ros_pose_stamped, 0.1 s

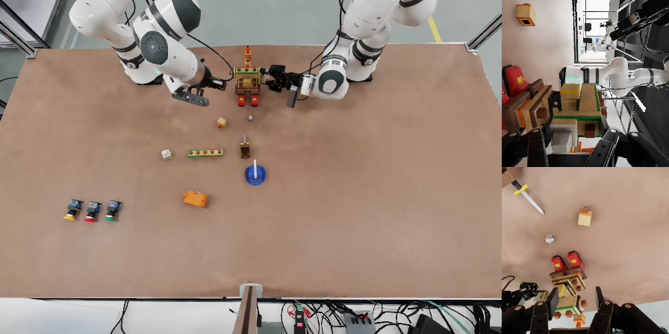R 251 -123 225, -40 24 -88, -35 -93 -9, 54. L 133 53 142, -25 -97 0, 1 -1 100, 63. Camera 826 28 928, -33 -2 -94, 0 100 -2
right_pose: {position: {x: 0.2512, y: -0.1228, z: 0.2253}, orientation: {x: -0.957, y: 0.165, z: 0.225, w: 0.085}}
right_gripper: {position: 0.0536}
left_pose: {position: {x: 0.1332, y: 0.0533, z: 0.1416}, orientation: {x: 0.704, y: -0.084, z: -0.091, w: 0.700}}
left_gripper: {position: 0.0634}

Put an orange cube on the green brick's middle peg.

right_pose: {position: {x: 0.2844, y: -0.1308, z: 0.1993}, orientation: {x: -0.939, y: 0.181, z: 0.278, w: 0.091}}
right_gripper: {position: 0.0528}
left_pose: {position: {x: 0.1332, y: 0.0535, z: 0.1416}, orientation: {x: 0.704, y: -0.084, z: -0.092, w: 0.699}}
left_gripper: {position: 0.0231}
